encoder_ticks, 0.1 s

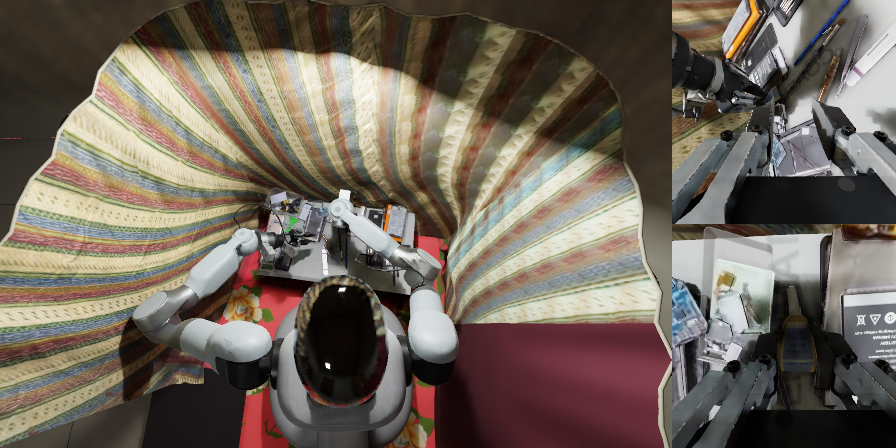R joints -18 79 -30 69 109 -30 75, 539 -31 18, 25 -5 -97, -18 -98 0, 26. L joints 29 -29 32 -94 19 -32 21, 413 106 125, 21 -79 -58, -56 39 -73, 31. Camera 65 4 1335, 32 0 -95, -2 -100 -1
1846,2948,1708,2834,3283,1703,2901,26,2377,1717,2417,982,2269,1682,2292,31

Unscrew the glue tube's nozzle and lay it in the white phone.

1878,2936,1649,2825,3324,1735,2882,24,2400,1714,2389,977,2631,1613,2093,30
